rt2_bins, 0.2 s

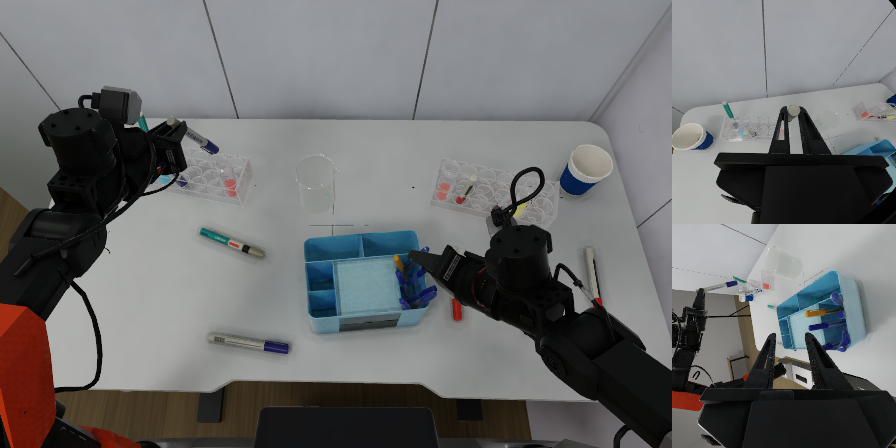R 270 -118 206, 56 61 -55, -11 -61 -79, 36. L 451 241 282, 91 -28 -31, -26 -96 12, 13. Camera 5 -5 853, 45 1 -89, 1 -100 -1

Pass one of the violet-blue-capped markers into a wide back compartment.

0 134 132 133 141 139 128 164 112 121 141 116 119 118 255
